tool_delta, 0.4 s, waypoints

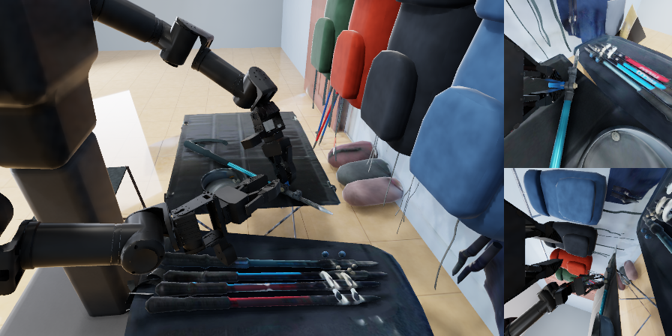R 44 437 589, 74 -2 67, -65 24 72, 39. L 120 590 807, 34 86 -38, -67 51 54, 18. Camera 627, 0 56 83, 100 0 0

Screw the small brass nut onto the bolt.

R500500500500500500501 L499505505499500500482
